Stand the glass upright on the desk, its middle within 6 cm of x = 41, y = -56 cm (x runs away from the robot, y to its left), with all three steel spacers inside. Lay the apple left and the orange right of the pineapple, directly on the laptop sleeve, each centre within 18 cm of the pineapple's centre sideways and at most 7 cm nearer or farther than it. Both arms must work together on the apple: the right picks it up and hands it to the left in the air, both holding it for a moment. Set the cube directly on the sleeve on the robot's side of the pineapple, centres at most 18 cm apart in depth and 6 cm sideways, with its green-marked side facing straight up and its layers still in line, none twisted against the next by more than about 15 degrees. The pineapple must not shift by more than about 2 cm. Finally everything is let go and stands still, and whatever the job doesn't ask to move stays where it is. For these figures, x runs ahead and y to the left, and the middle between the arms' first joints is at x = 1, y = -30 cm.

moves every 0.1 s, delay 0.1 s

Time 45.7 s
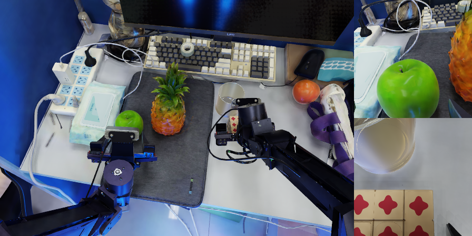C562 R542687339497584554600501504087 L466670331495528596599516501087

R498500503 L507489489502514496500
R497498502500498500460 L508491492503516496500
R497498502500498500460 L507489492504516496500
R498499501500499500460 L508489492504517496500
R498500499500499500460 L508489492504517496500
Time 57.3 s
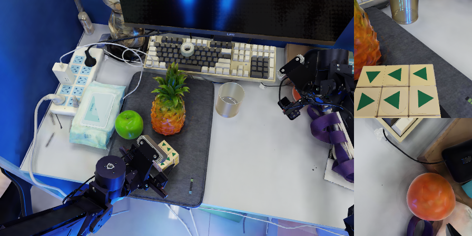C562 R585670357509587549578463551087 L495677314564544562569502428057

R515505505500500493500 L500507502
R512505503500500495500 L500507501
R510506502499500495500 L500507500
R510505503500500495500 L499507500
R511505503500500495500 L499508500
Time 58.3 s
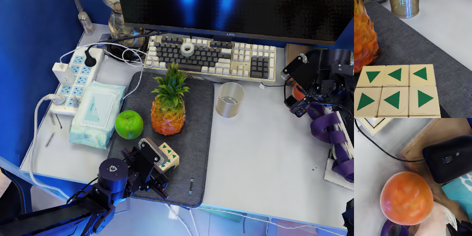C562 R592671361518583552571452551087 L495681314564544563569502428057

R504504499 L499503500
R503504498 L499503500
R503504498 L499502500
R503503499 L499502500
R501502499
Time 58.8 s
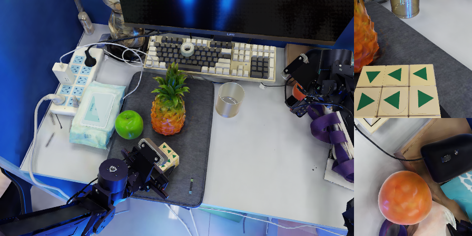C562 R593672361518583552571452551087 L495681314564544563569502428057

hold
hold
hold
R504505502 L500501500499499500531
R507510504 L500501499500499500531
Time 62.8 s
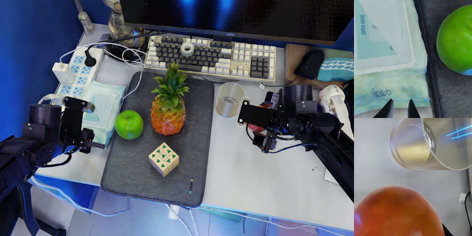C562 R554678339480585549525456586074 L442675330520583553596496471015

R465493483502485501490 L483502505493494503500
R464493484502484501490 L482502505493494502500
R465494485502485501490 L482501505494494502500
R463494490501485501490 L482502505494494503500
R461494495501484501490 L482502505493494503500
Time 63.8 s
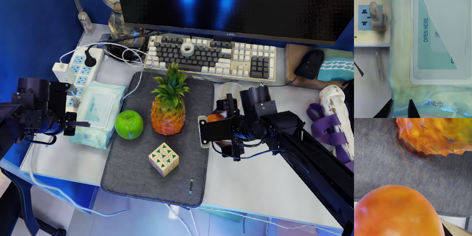C562 R523676331458583537486454588074 L427676337506591541599499487015

R483504503500493501490 L489501502495496502500
R488508502500495501490 L488501501495496502500
R489508502500496501490 L488501501495496502500
R490505504501496501490 L490501500496497501500
R491502504501497501490 L492501500496497501500
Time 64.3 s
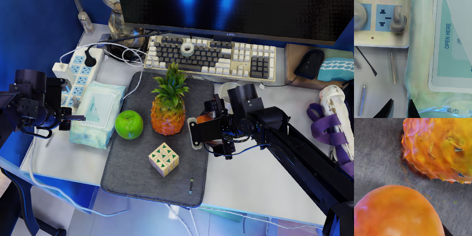C562 R518679331455584532479456587074 L422676340502593536600501493015

R493504503 L493501500497498501500
R495505502 L493500499497498501500
R497506501 L493500499497498501500
R498505501 L494500499497498501500
R498503501 L496500498
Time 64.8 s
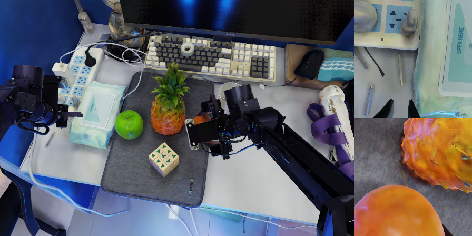C562 R516681332455583531478455587074 L420676341500594534600501495015

R497501501 L498500497
R498500501 L498500497
R498500501 L498500497
R498500501 L498500497
R498500501 L499500498
R498500500
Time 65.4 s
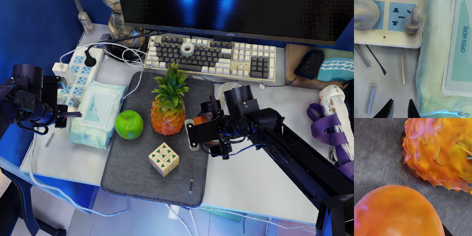C562 R516682332454583531478455587074 L419677340500595532600502496015

hold
hold
hold
hold
hold
R500500500500500500515
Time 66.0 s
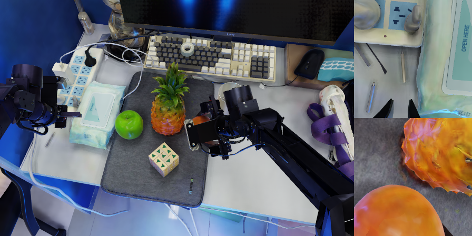C562 R516682332454583532477455586074 L419677340499595532600502496015

R500500500500500500515
R504494498500500500513
R507489495
R513477491
R518467489
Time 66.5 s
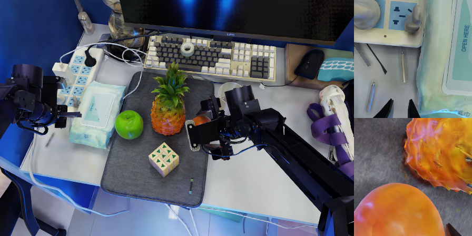C562 R516681331454583531477455586087 L419677340499595532600502496015

R515473490
R516482493499502504500
R517487494498504507500
R518491499498508513500
R517495506499511516500
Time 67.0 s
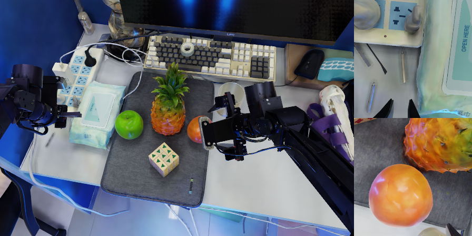C562 R524670328449580532482454587087 L419676340499595532600502496015

R515501509499512519500
R514500510499512519500
R513498511499512520500
R513497511500512520500
R514498511499512520500
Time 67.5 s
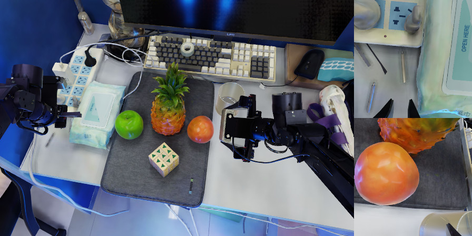C562 R530672331436565541512456589087 L419676340499595532600502496015

R515499511499512519500
R515500511499513519500
R515503511498513520500
R515502512498512520500 L499506502500502501500
R516501512498512520500 L497512503500503501500
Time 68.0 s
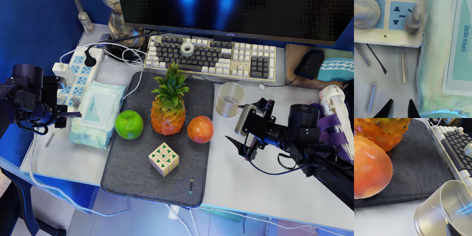C562 R535673335429546553540465585087 L419677340499595532600502496015

R516500511499512520500 L496524507500506500500
R515500510499512518500 L495530508500507500500
R510498508499508513500 L497524506500506500500
R510498508500508512500 L501519506501504500500
R511500507500508512500 L502517507
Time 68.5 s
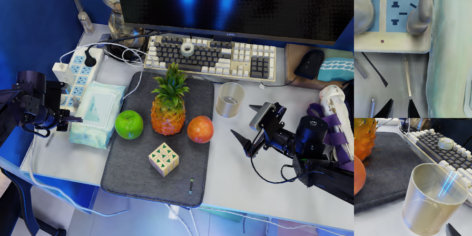C562 R541673340429529564560480577087 L417686342500595531599504490015

R511501506499508511500 L502519506
R510498506499506508500 L502514504
R510499507500506507500 L502511503
R510501507499507508500 L502510502
R510502506499507508500 L502511501
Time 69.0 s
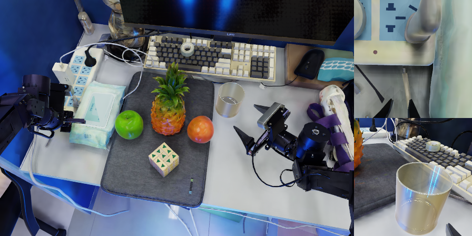C562 R544673341430520569568490572087 L417691344500595532599504489015

R511500507500508508500 L502511501
R510499506500506506500 L502509501
R510499506500506506500 L502508500
R510500505499506506500 L502508500
R508500505500506504500 L503507500
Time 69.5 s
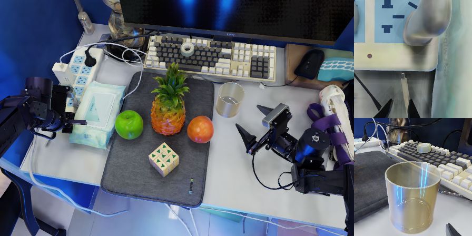C562 R546674343433514573573498568087 L417694345500595533599504489015

R506499504500504502500 L503506499
R505499503500503501500 L502505499
R504500503 L502506499
R504500503 L502505499
R504500503 L502505499
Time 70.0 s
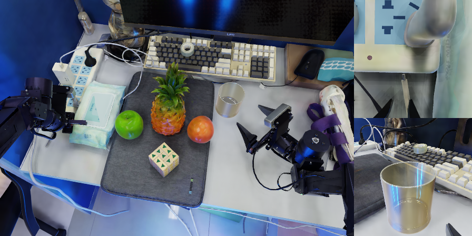C562 R546674344434512574575501567087 L417694345500594533599504489015

R503499502 L502505498
R502499501 L501505498
L501504498
hold
hold
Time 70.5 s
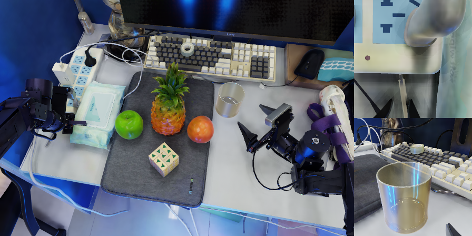C562 R547674344435512575576501565087 L417695345500594533599503489015

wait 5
R497500504
R494501508
R488503517
R482505523
R479505525
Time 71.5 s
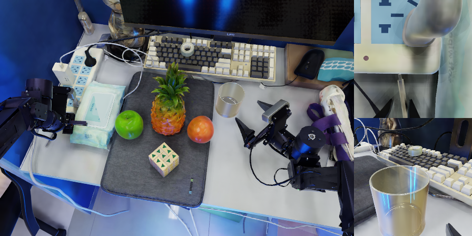C562 R545674349436511576576500565087 L417695345501595533599503489015

R480505525
R481505523
R483505520
R488504514
R492503510
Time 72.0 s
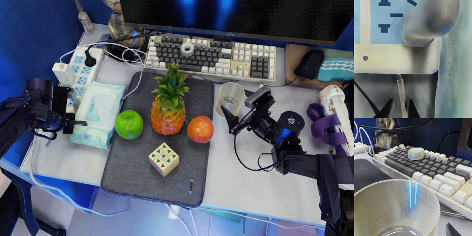C562 R536676359436512576576500565087 L417695345501595533599503489015

R496502505 L500501499
R498502502 L500502499
R499501501500500500460 L500502499
R498501501500500500460 L500503500
R499500501500500500460 L500503500
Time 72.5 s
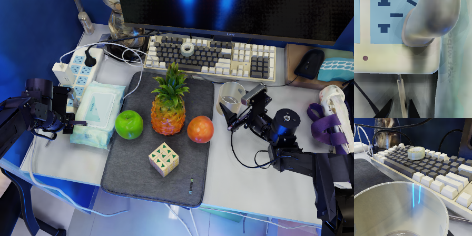C562 R535676361436512576576501565076 L417695345501595533599503489015

R499500501500500500460 L500502500
R499500501500500500460 L500503500499500500485
L500503500499500500485
R502494497 L498503499499500500495
R506488493 L498503499500500500495
